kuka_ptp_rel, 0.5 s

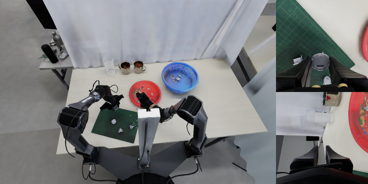R joints 48 110 -33 15 -62 -98, 329 4 148, 80 57 -20, -12 -17 -98, 16. L joints -20 97 -57 -11 51 -41, 278 162 95, 1 -16 -99, 46 -87 15, 33. Camera -161 35 972, 53 -3 -85, -6 -100 0

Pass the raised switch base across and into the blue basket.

R: PTP_REL {A1 4.44, A2 2.31, A3 -1.58, A4 4.36, A5 -1.24, A6 -9.11}
R: GRIP(14.9)
L: PTP_REL {A1 -2.10, A2 6.38, A3 -11.83, A4 -3.27, A5 3.85, A6 -5.17}
L: GRIP(0.0)
